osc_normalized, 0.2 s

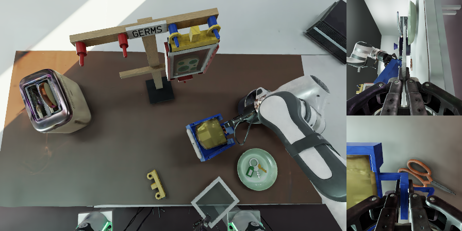R 530 -268 88, -26 43 -87, 31 -81 -49, 12. L 111 -166 52, 81 -59 0, -1 -1 -100, 6. Camera 470 4 763, 15 -2 -99, 0 -100 2

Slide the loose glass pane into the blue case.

[0.003, 0.006, 0.005, 0.006, -0.002, 0.002, 1.00, 0.000, 0.000, 0.000, 0.000, 0.000, 0.000, 1.00]
